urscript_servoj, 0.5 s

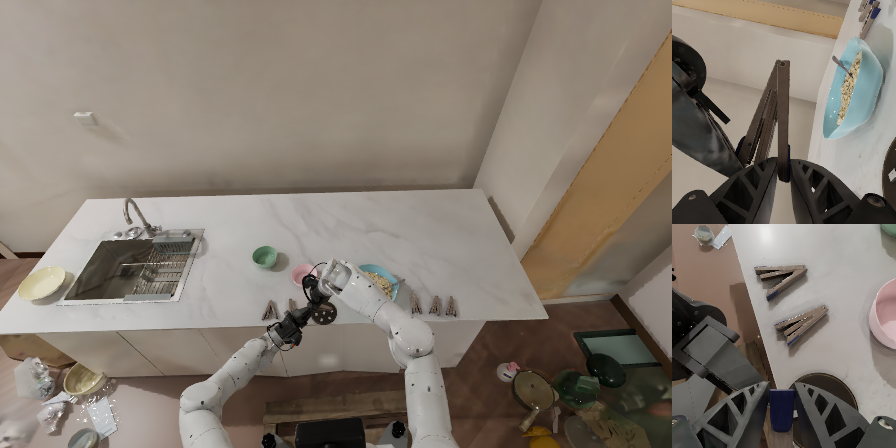R joints -4 -80 -1 -46 46 44 49, 583 57 159, 15 44 -88, 94 -35 -1, 16. L joints 32 -56 8 -54 18 -29 45, 578 56 125, 60 -79 12, -9 -22 -97, 8. Camera -65 -10 1250, 69 -4 -72, -8 -100 -2
servoj([-0.0634, -1.3938, -0.0164, -0.7995, 0.7951, 0.7741, 0.8486]) # right
rq_move(202) # right
servoj([0.5554, -0.9749, 0.1471, -0.9451, 0.3151, -0.5090, 0.7915]) # left
rq_move(230) # left

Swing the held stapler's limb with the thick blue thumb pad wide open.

servoj([0.0657, -1.2294, -0.0364, -1.0105, 0.8586, 0.8656, 0.8789]) # right
rq_move(225) # right
servoj([0.5545, -0.9762, 0.1471, -0.9464, 0.3167, -0.5115, 0.7941]) # left
rq_move(255) # left
